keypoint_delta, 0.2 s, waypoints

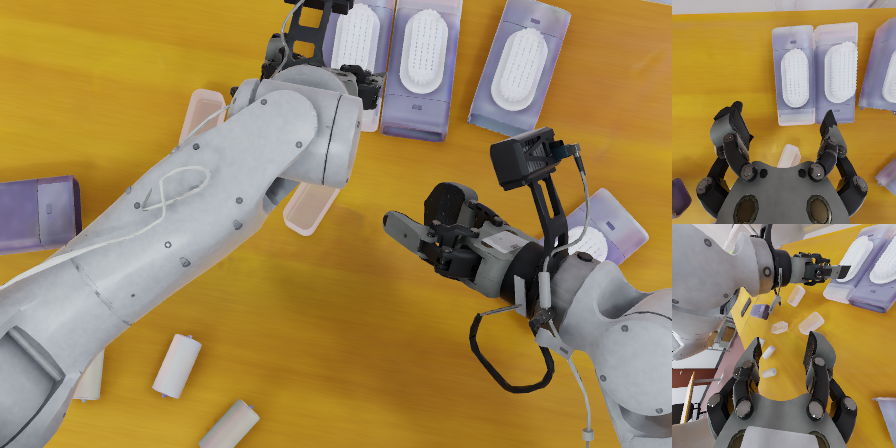R 69 805 208, -76 36 54, 61 67 41, 61. L -7 904 389, 10 81 58, 98 1 -19, 100. Camera 996, 0 97 24, 100 0 0

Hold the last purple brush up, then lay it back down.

R500500500503503502497497498 L513501530501495511490498500
